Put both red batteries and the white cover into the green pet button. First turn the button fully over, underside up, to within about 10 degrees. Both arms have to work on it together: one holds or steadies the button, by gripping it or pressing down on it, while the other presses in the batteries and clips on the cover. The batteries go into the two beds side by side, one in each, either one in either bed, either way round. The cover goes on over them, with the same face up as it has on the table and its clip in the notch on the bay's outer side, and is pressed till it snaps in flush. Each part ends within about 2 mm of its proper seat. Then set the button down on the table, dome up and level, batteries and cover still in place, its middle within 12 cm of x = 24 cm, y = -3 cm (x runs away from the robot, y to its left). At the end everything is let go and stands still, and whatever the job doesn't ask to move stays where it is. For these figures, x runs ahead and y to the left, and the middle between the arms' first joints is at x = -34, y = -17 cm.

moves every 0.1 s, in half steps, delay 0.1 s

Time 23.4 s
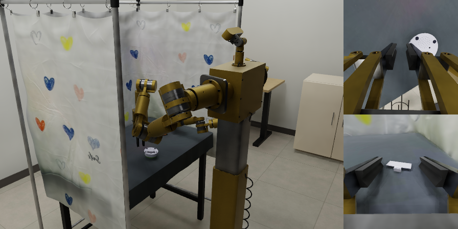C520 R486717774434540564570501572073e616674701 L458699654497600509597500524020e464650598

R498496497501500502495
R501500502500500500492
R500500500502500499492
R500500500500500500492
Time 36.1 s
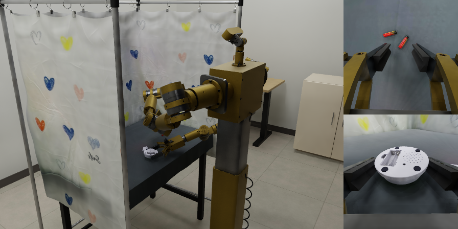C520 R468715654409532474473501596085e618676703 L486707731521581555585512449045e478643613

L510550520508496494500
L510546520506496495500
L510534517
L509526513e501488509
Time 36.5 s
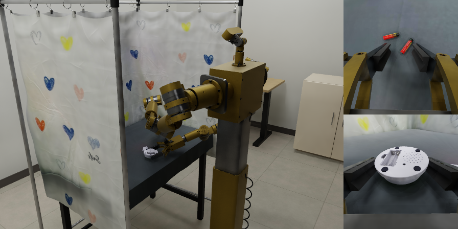C520 R468715654409532474473501596085e618676703 L487715736521577561587513452045e480647612

L506510508499500498495e494488505
L496504501500500500495
L496500501500500500495
L497502500500500500490
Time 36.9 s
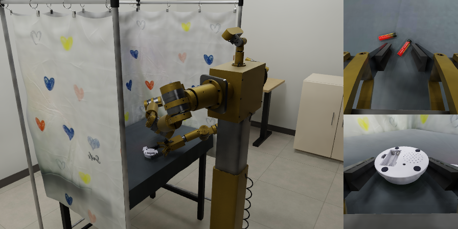C520 R468715654409532474473501596085e618676703 L489717737523576561587512453040e481645613

L500500500501500502490
L499502498500500500490
L499502498500500500490
L500500500500500500490
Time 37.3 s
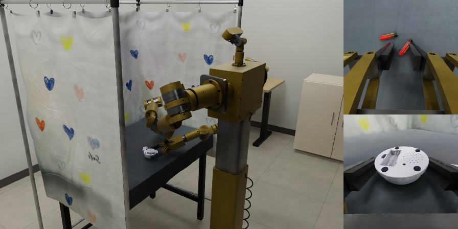C520 R468715654409532474473501596085e618676703 L489717737523576561587512453026e480645613

L503500500500500500490
L500500500500500500490
L500500500500500500491
L500500500500500500493
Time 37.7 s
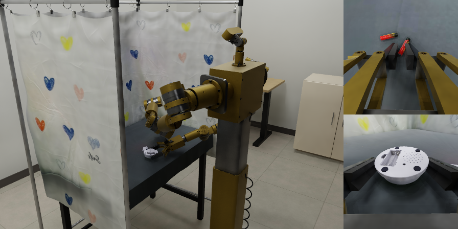C520 R468715654409532474473501596085e618676703 L489717737522576561587512452013e480645613

L500500500500500500494
L500500500500500500495
L500500500500500500495
L500500500500500500505
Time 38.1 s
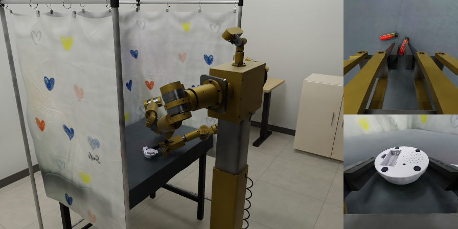C520 R468715654409532474473501596085e618676703 L489717737522576561587512453011e480645613

hold
hold
hold
L500462500
L500424500
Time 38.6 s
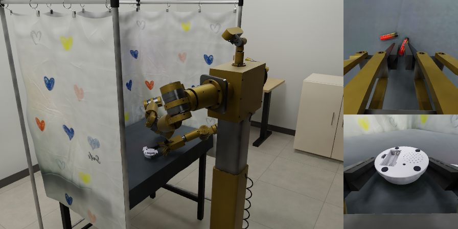C520 R468715654409532474473501596085e618676703 L490715736523576560587511452011e480645613

L497444502
L495480504
hold
hold
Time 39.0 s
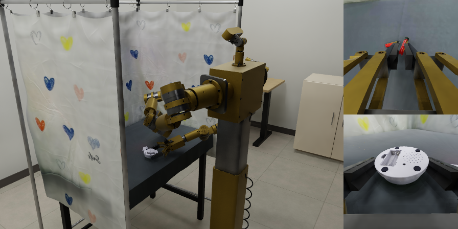C520 R468715654409532474473501596085e618676703 L489707737523576561587513452011e478643613

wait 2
L497498492497496500500
L495494484495490496500
L490488463488482494500
L485486445483474493500
L479480426480462492500
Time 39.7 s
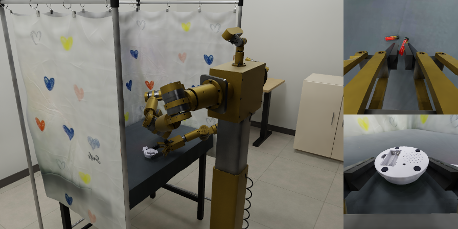C520 R468715654409532474473501596085e618676703 L487705730518581557593505464011e476645611

L477478413479452491500e480514475
L478478412479448491500e484510482
L474482410478446494500
L484482413481442494500
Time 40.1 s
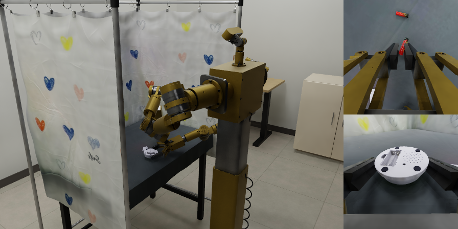C520 R468715654409532474473501596085e618676703 L481701710502589546600495504011e475648608

L488484415483440493500
L493488419485438493500
L494490420488434494500
L499494420490432493500e525506507
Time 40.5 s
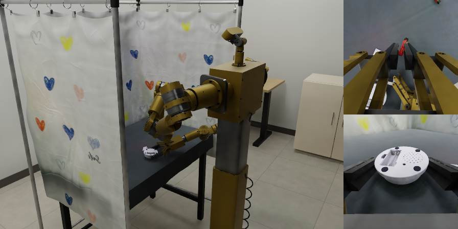C520 R468715654409532474473501596085e618676703 L477699691487594532585494552011e479650609

L503496422490432493500e520502508
L498500422491430491500
L502502424495426489500
L505506425496422488500
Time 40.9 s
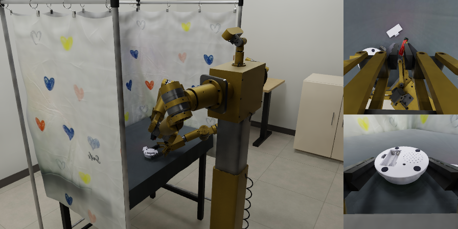C520 R468715654409532474473501596085e618676703 L476698676480596518550494586011e484651610

L509508427498422487500
L511512430500420483500e517514493
L514516433500420480500e509516489
L506514444501432484500
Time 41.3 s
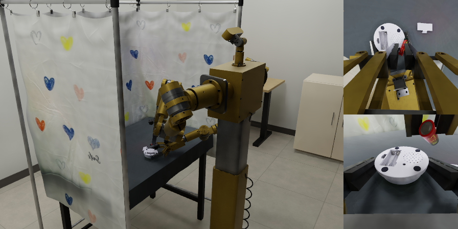C520 R468715654409532474473501596085e618676703 L477700661483598506491493599011e491655609

L509514454502442486500
L511510470503462488500
L509508481501478492500e483508487
L504504492500490497500e479502491
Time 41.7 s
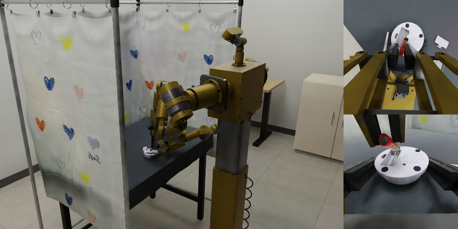C520 R468715654409532474473501596085e618676703 L479702653492600502454494589011e493658607

L492500496
hold
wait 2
L496508501
L490516503
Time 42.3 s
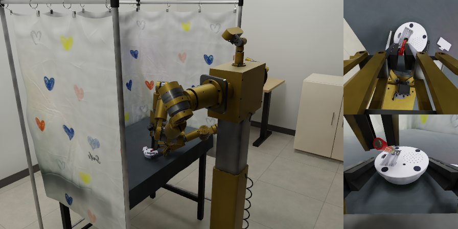C520 R468715654409532474473501596085e618676703 L479703652492600502452494587011e491658606

L491518501
L496518498e467502482
L500518497e462502481
L492518496
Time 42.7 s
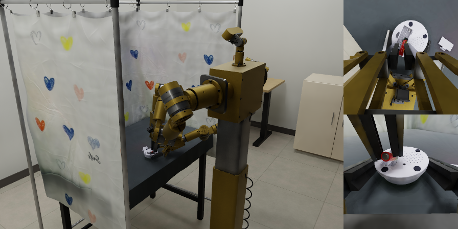C520 R468715654409532474473501596085e618676703 L478707653492600503452494588011e487659603

L496512498500498500514
L499504498499498498508
L499500498500500500505
hold
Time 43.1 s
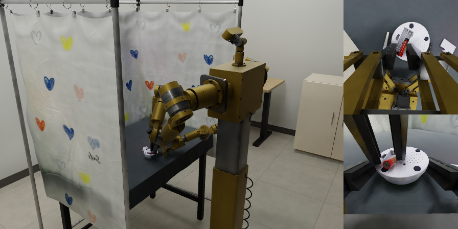C520 R468715654409532474473501596085e618676703 L478708653492600502452494588020e485660602

hold
hold
L500486500
L502472499
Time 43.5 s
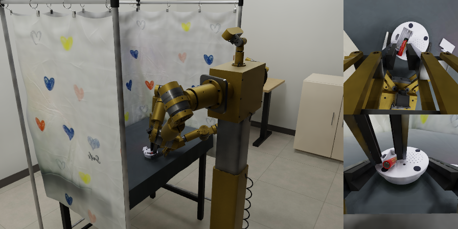C520 R468715654409532474473501596085e618676703 L478708652492600502452495588020e484659602

L501480502497512507495e474480509
L501494504495524514495e470482502
L492498499494528519491
L494498499494528519492
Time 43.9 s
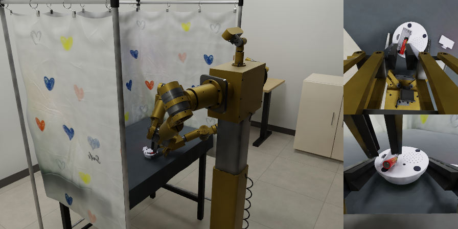C520 R468715654409532474473501596085e618676703 L478705652485599501465494593013e482656604

L500500500494528519493
L500500500494528519495e480484502
L500500500493530517500e475482503
L490496500494530519500
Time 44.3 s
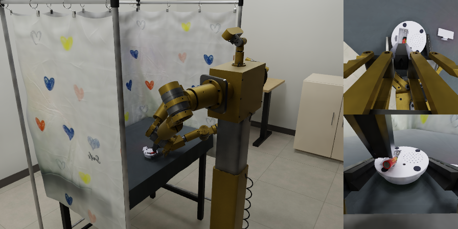C520 R468715654409532474473501596085e618676703 L478705652472596500486495599000e480655604

L497498500497516512500
hold
hold
hold
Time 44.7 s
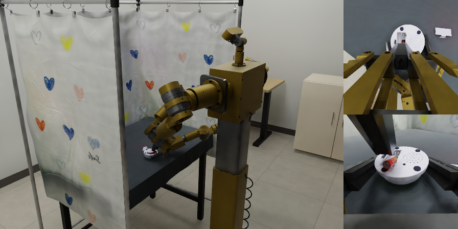C520 R468715654409532474473501596085e618676703 L478705652467594501493496600000e479654605

hold
L504506502
L510514503
L503512500
L492508499e472488496
L487506499e464484494
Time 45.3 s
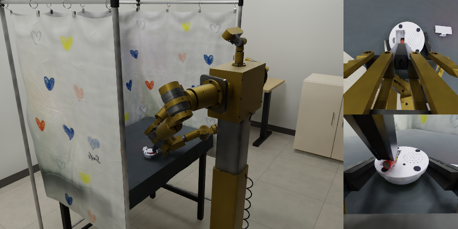C520 R468715654409532474472500596085e618676703 L478707653467595502494496600000e479654604

L480504500
L483506497
L486506498
L487504499e476488495
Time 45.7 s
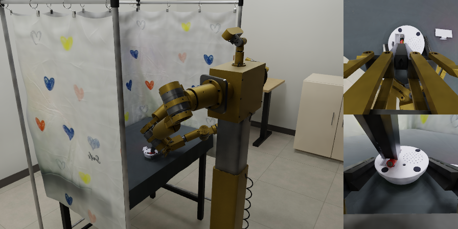C520 R468715654409532474473501596085e618676703 L476708653467594502494496600000e474652603

L489504498e475486496
L484504499
L489506498
L494502499
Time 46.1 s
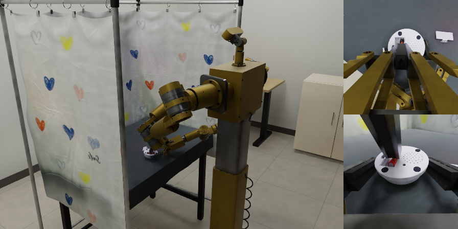C520 R468715654409532474473501596085e618676703 L473709653467594502493496600000e471650602

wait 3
L500504500
L500506500
hold
hold
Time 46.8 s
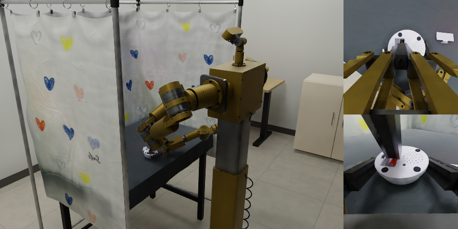C520 R468715654409532474473501596085e618676703 L473709653467594502494496600000e471650603

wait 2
L500494497496500498500
L500488497493500497500
L502488499484498499500
L503492498477498499500
L504490499474498499500e512448548
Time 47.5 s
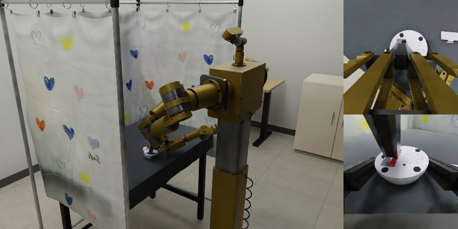C520 R468715654409532473472500596085e618676703 L473708651468594490493508599000e472646607

L504490499474498499500e512442548
L498494504486500501500
L499500506
L500506500
